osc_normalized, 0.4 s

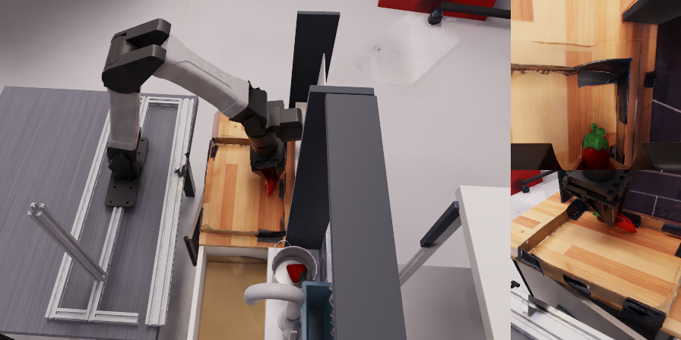R 356 2 23, 18 20 -96, 98 1 19, 24. Camera 341 -543 934, -2 53 -85, 100 6 1

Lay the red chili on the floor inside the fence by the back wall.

[0.002, 0.000, -0.001, 0.000, 0.000, 0.000, 1.00]
